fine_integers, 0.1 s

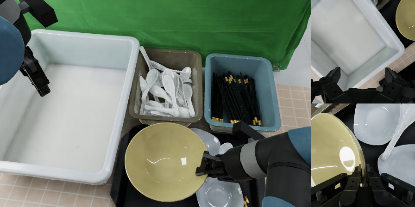R 278 -86 113, 8 55 -83, -13 -82 -55, 7. L 334 303 351, 0 -2 -100, -64 -77 1, 85. Camera 4 -2 792, 57 8 -82, 14 -99 0
27848,-8642,11251,-25485,1951,-502,718,33360,30271,35124,29417,-10560,43,8491

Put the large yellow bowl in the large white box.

28047,-8617,11528,-25460,1932,-553,22,33352,30275,35110,29418,-10560,37,8490
